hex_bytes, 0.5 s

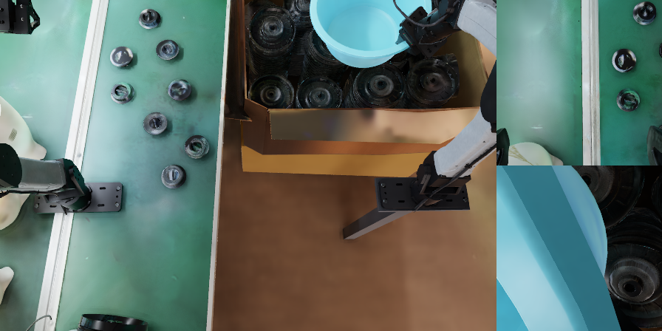R 377 862 576, -19 93 31, 66 36 -66, 17. L -441 628 472, 0 89 45, 100 2 -3, 93. Camera 924, 0 96 29, 100 0 0

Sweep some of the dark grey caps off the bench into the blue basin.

4B57065347FF6216C5FFF6F09D68F27087CBD10365
